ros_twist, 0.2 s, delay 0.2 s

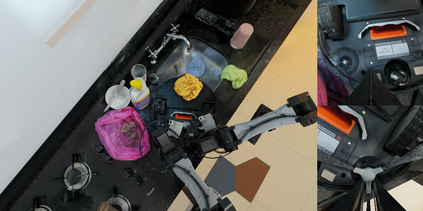R 198 -36 221, 30 -17 -94, -43 -90 3, 19. L 321 61 226, 25 -54 -80, -91 -42 -1, 0. Camera 297 198 1135, 16 -21 -96, -79 -61 0

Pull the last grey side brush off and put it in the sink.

right_twist: {linear: {x: -0.015, y: -0.002, z: -0.004}, angular: {x: -0.01, y: 0.09, z: 0.04}}
right_gripper: {position: 0.000}
left_twist: {linear: {x: 0.002, y: 0.001, z: 0.000}, angular: {x: 0.00, y: 0.00, z: 0.00}}
left_gripper: {position: 0.000}
